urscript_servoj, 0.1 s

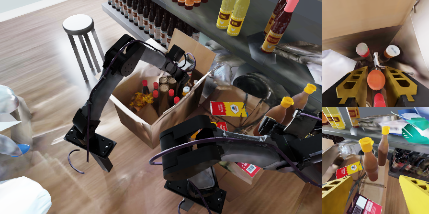R joints -60 65 39 -13 -48 -30, 257 -425 533, 91 -7 -42, -8 -100 -1, 93. L joints -19 140 93 -5 12 12, 538 7 310, 51 -39 -77, -59 -81 2, 29. Camera -202 -189 1094, 53 24 -82, 42 -91 0
servoj([-1.0387, 1.1341, 0.6843, -0.2291, -0.8430, -0.5296]) # right
rq_move(1) # right
servoj([-0.3330, 2.4463, 1.6309, -0.0813, 0.2019, 0.2107]) # left
rq_move(176) # left

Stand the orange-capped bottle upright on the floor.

rq_move(0) # right
servoj([-0.3314, 2.3119, 1.6679, -0.2032, 0.1926, 0.2059]) # left
rq_move(255) # left
